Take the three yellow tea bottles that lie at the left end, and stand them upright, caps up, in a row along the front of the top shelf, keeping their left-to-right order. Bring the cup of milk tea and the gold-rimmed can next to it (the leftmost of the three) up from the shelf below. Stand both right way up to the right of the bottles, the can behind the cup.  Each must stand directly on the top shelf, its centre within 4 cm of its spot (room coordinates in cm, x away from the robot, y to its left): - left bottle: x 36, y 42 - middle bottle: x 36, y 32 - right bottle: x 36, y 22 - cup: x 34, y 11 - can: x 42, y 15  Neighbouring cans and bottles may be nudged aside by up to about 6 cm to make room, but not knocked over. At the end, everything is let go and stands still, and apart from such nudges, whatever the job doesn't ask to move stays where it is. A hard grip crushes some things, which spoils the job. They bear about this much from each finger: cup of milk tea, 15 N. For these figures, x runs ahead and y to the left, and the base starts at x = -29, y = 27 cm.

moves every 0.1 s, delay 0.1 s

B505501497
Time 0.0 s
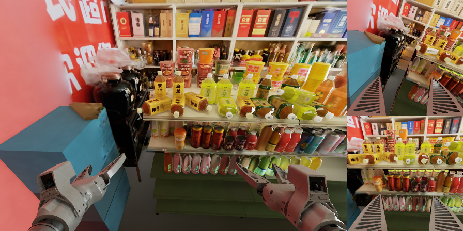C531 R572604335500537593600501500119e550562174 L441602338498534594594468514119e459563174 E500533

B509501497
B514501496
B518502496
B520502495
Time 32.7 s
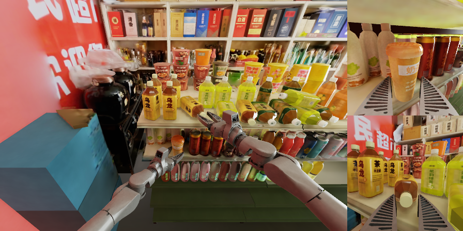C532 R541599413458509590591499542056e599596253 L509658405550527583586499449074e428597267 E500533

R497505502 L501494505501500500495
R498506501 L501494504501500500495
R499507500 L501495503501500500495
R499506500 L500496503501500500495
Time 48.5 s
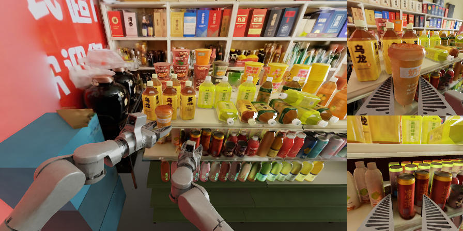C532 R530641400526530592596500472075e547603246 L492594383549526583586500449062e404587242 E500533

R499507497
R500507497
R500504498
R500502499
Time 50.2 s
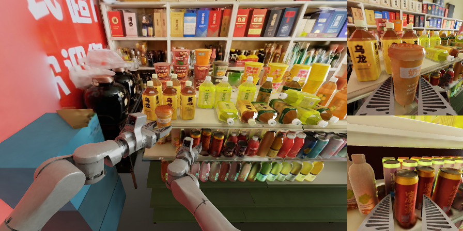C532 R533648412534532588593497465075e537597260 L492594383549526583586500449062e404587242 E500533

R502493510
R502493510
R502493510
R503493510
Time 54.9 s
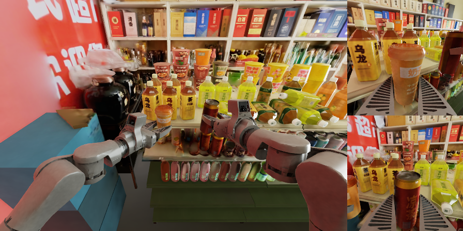C532 R542579382480530593598501521060e565605245 L491594383549526583586500450062e404587242 E500533

R499505498498499498500
R502506499
R500506497e496500497
R499507497e496500497
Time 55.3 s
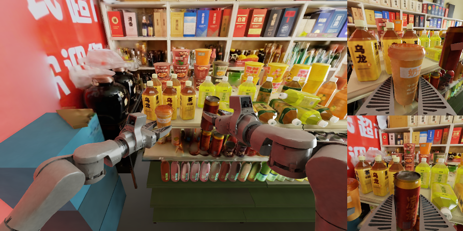C532 R542577382479530593598499522060e569605249 L491594383549526583586500450062e404587242 E500533

R498505497
R498504498
R501502499
hold
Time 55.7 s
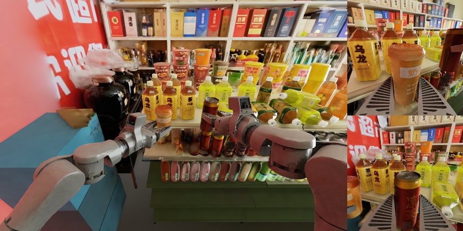C532 R541578382478531593597499523060e569605249 L491594383549526583586500450062e404587242 E500533

hold
Re496500497
Re496500497
R504499511500497500500
R507499523500495500500
R510494532501494500500
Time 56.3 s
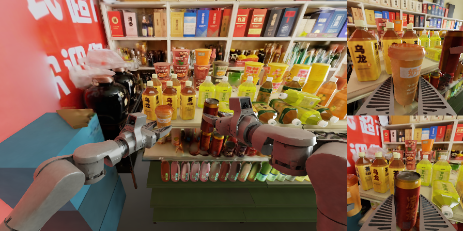C532 R543581384476533591597499525060e572604252 L491594383549526583586500450062e404587242 E500533

R508487536502492501500e545487528
R509486534503493501500e546484524
R512487536503495500500
R509488537503494501500
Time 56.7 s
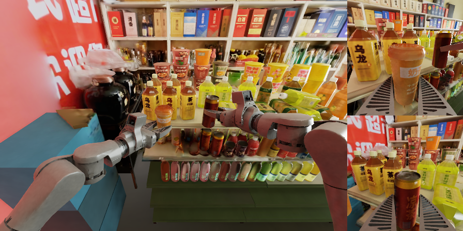C532 R547581396467534588594500535060e587599262 L491594383549526583586500450062e404587242 E500533

R506487535503494501500e530481520
R506488536503495500500e526481522
R503489538503494500500
R503488536503495501500
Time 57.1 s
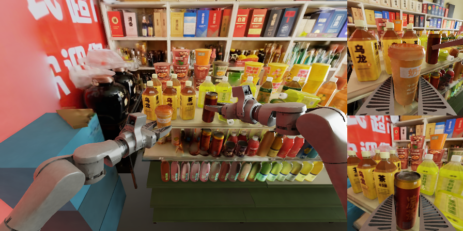C532 R548582409459535584590500543060e597593270 L491594383549526583586500450062e404587242 E500533

R501489536502497501500
R494492536
R493490533503498501500
R496486522503499501500
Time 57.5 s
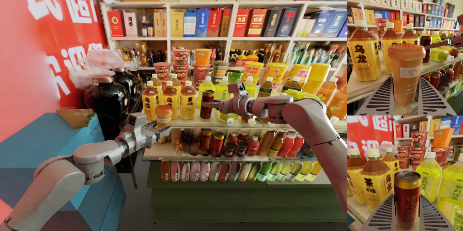C532 R547585422455536582588501547060e598588279 L491594383549526583586500450062e404587242 E500533

R496488518503500501500
R493493517
R493494515502499501500
R494491514503499501500
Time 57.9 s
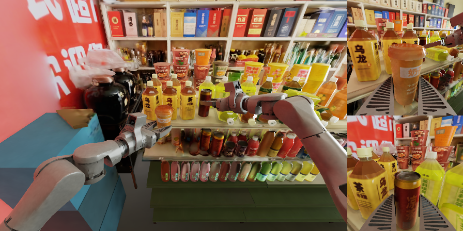C532 R546586428455536582588501548060e597586284 L491594383549526583586500450062e404587242 E500533

R495492512503499501500
R495493509
R495493508
R495494508
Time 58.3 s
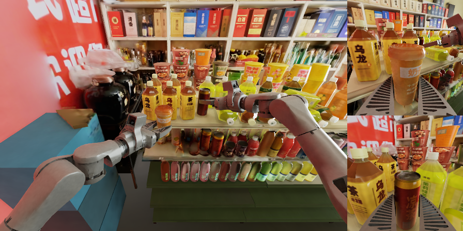C532 R545586432454535582587501549060e596585286 L491594383549526583586500450062e404587242 E500533

R495495507
R496495507
R496496505
R497495503
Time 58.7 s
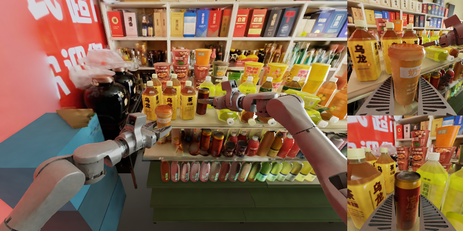C532 R544586434454535582587501549060e595584288 L491594383549526583586500450062e404587242 E500533

R497495502
R497495501
R497495501
R498496501
R498496501
R499496501
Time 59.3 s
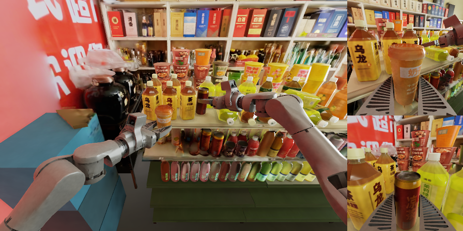C532 R544586434454534582587501549060e594584288 L491594383549526583586500450062e404587242 E500533

R499496500
R500496500
R500497500
R500499500 L511497503
R500501500 L522495505
R500502500500500500514 L528493508500499500500
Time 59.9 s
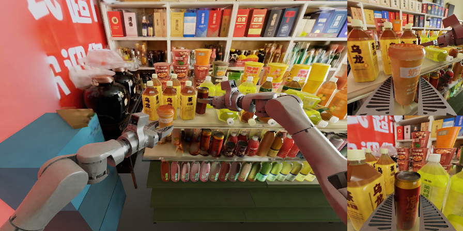C532 R544586435454533582587501549060e594584288 L495594383549526583586500449062e406588245 E500533

R500503499499500500511 L531490510
R500503499499500500507 L524490509501498500500
R505500490 L523490510
R510498482 L528492511500498500500
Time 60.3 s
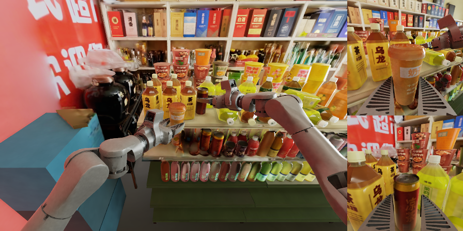C532 R543584435453532582587501549070e595584288 L508592386548526584587499450062e413593254 E500533

R512505479 L525491510
R517509475495501498500 L524491511501498500500
R523505472495502498500 L526494512
R525504472495503498500 L527493511500498501500
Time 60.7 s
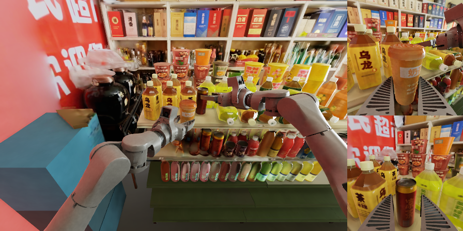C532 R548577428453530583587500549070e599585284 L520590389547526584588499452062e423596264 E500533

R526506473494503497500 L525494514500497501500e532505521
R527505474494504497500 L526495515
R528503475494504497500 L526496515500497500500
R527504475494504497500 L524498518500496500500
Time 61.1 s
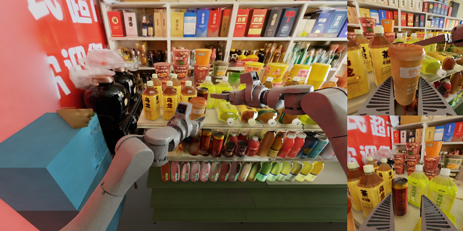C532 R559572419458533585590500544070e603584280 L531589394544527586589499454062e435598272 E500533

R529502476494505497500 L523499521500497500500
R528503476494505497500 L521499522500497500500
R528502477494504497500e519489491 L519500524500496500500
R527502477494504498500e522486491 L518502525500496500500
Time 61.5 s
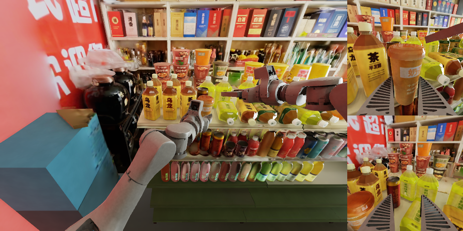C532 R569566411464537586592500539070e607583278 L541590401541528587591499458062e445596280 E500533

R530503480495505497500 L515502523500497500500
R519508484495503497500 L510501516
R508512490495501498500 L507502514500498500500
R503512493496500498500e515490490 L506503514
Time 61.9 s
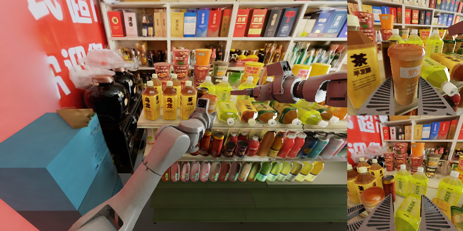C532 R578563406469539586594499534070e612579276 L547592409538529588592499461062e452594285 E500533

R503509495497500499500e519488487 L506503512
R506508498 L504502510501498500500
R503508498 L504501508
R501508497e512491489 L503501506
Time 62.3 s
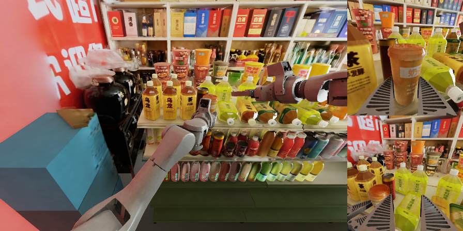C532 R578564405469541586594499534070e616576274 L549594414536529589593498463062e455592287 E500533

R501507497e517487486 L502500506
R504502500 L502500505
L503500505
Re514487489 L503501505500499500500
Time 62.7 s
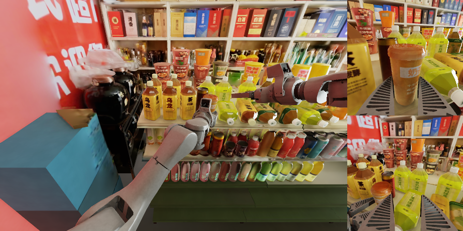C532 R579566405469543585594499534070e619573271 L550595416535528589593498464062e456592289 E500533

Re516484487 L502501503
R503501500
hold
hold
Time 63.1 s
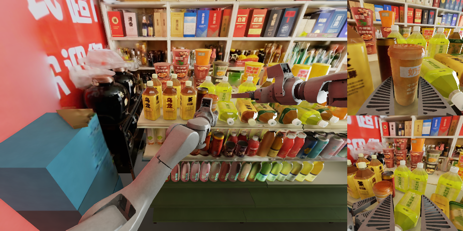C532 R579566405469543585594499534070e622571269 L551595417535528589593498464062e457591289 E500533

R499499500
R499499499
hold
hold
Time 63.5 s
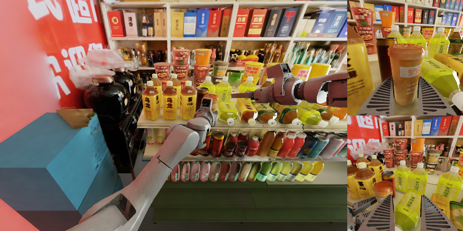C532 R579566405469543585594499534070e623570268 L551595417535528589593498464062e457591289 E500533

hold
hold
hold
L500500500500500501511
L500500500500500501511
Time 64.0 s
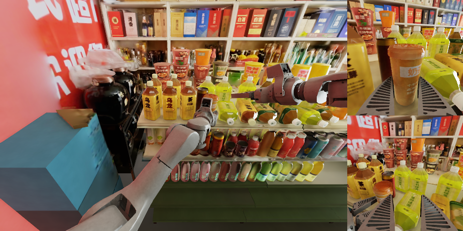C532 R579566405469543585594499534070e623570268 L551595417535528589593498464064e457591289 E500533

L500499500500500500507
hold
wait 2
L497496491
L494494483
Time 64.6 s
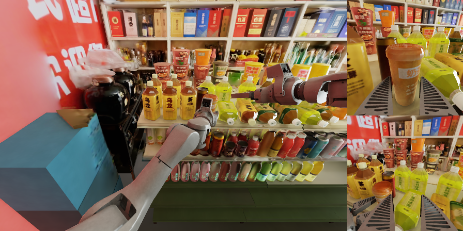C532 R578566405469543585594499534070e623570268 L551595417535528589593499464072e457591289 E500533

L492494476
L492496475
L494497478
L497500486
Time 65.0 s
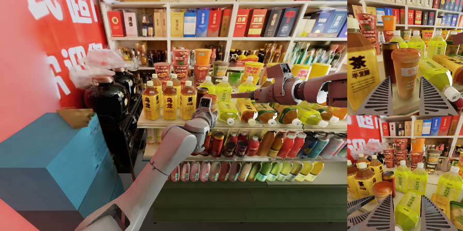C532 R578566405469543585594499534070e623570268 L547591409534528590594499465072e456594285 E500533

L496490484
L493480480
L495486486
L500497494
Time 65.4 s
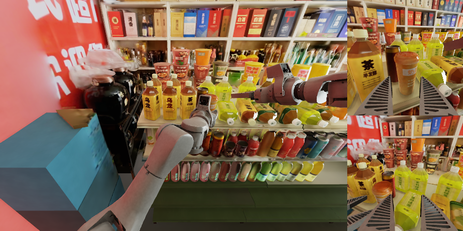C532 R578566405469543585594499534070e623570268 L544586403534528590594499465072e455595282 E500533

L501502497
L501501498
L501501498
L502501498
L501501498
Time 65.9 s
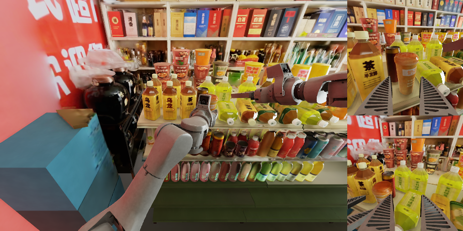C532 R578566405469543585594499534070e623570268 L544585403534528590594499465072e455596282 E500533

hold
hold
hold
hold
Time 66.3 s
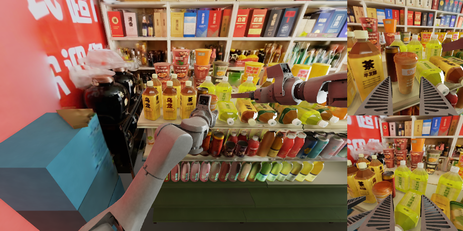C532 R578566405469543585594499534070e623570268 L544585402535528589593499464072e455596282 E500533

hold
hold
hold
hold
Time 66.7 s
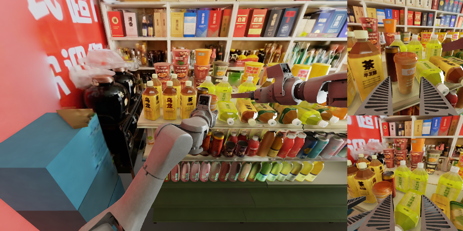C532 R578566405469543585594499534070e623570268 L544585402535528589593499464072e455596282 E500533

hold
hold
hold
hold
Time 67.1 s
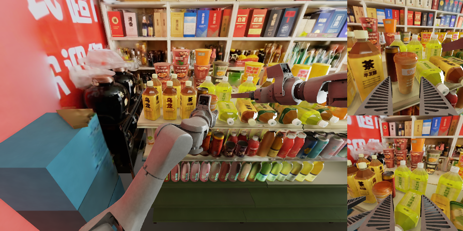C532 R578566405469543585594499534070e623570268 L544585402535528589593499464072e455596282 E500533

done
